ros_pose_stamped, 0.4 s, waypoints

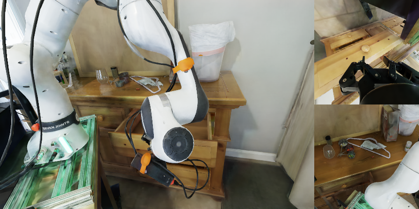R 329 -100 -98, 3 76 -65, -70 48 53, 70. Camera 218 -586 349, 24 86 -46, 94 -32 -10
pose: {position: {x: 0.3289, y: -0.1001, z: -0.0983}, orientation: {x: -0.337, y: 0.843, z: 0.385, w: 0.169}}
gripper: {position: 0.0703}

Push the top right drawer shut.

pose: {position: {x: 0.3268, y: -0.0983, z: -0.1648}, orientation: {x: -0.330, y: 0.838, z: 0.391, w: 0.191}}
